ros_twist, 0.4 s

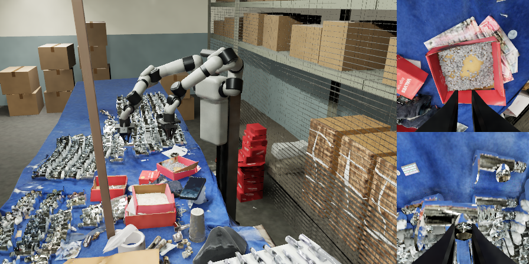R 546 -147 109, -2 -2 -100, 83 -56 -1, 17. L 444 111 176, 1 0 -100, -99 16 -1, 14. Base. Camera 1421 1449 808, -62 -71 -34, -75 66 0

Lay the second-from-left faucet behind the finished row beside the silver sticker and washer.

right_twist: {linear: {x: -0.085, y: 0.077, z: -0.023}, angular: {x: -0.04, y: 0.02, z: 0.36}}
right_gripper: {position: 0.002}
left_twist: {linear: {x: 0.000, y: 0.000, z: 0.000}, angular: {x: 0.00, y: 0.00, z: 0.00}}
left_gripper: {position: 0.015}
cmd_vel: {linear: {x: 0.000, y: 0.000}, angular: {z: -0.002}}
